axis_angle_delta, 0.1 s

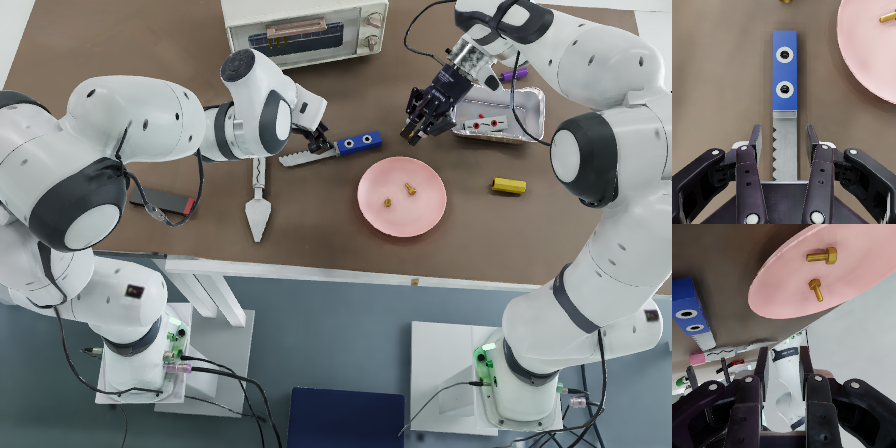R 414 -138 102, -60 54 -59, -79 -54 30, 26. L 419 46 62, 16 -42 -89, -94 -34 -1, 43. Camera -223 -1 1111, 38 1 -92, 7 -100 2

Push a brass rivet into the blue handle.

right position: -1.6 0.0 0.1; rotation: 0.21 -0.89 0.40 13.5; gripper: 2.6
left position: -0.1 -0.1 -0.1; rotation: 0.68 -0.27 -0.69 0.2; gripper: 4.4
